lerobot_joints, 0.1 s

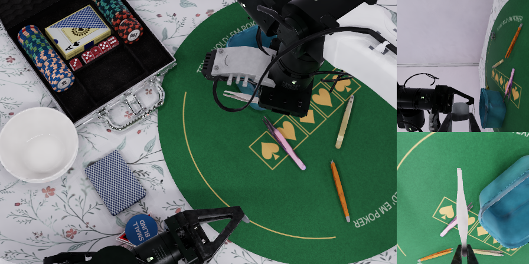R joints 36 121 108 -75 -2 -40, 332 -149 116, 1 4 -100, 97 -23 0, 6. L joints -78 119 44 75 -18 90, 155 -79 136, 50 -87 0, 0 0 -100, 17. Camera -16 6 879, 36 -5 -93, -1 -100 5
{"right_j1.pos": 36.3, "right_j2.pos": 121.0, "right_j3.pos": 107.6, "right_j4.pos": -74.7, "right_j5.pos": -2.1, "right_j6.pos": -40.3, "right_grip.pos": 6, "left_j1.pos": -78.0, "left_j2.pos": 119.4, "left_j3.pos": 43.6, "left_j4.pos": 75.4, "left_j5.pos": -17.5, "left_j6.pos": 89.8, "left_grip.pos": 18}

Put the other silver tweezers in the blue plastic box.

{"right_j1.pos": 34.6, "right_j2.pos": 124.5, "right_j3.pos": 111.3, "right_j4.pos": -75.7, "right_j5.pos": -0.5, "right_j6.pos": -26.2, "right_grip.pos": 3, "left_j1.pos": -78.0, "left_j2.pos": 119.4, "left_j3.pos": 43.6, "left_j4.pos": 75.4, "left_j5.pos": -17.5, "left_j6.pos": 89.8, "left_grip.pos": 16}
